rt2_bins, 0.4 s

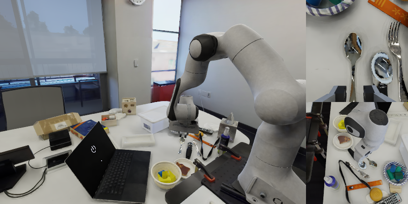R 494 -158 84, -3 0 -100, -80 -60 2, 21. Camera -84 572 651, 74 -58 -34, -61 -79 3

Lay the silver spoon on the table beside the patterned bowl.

0 128 128 122 127 127 129 180
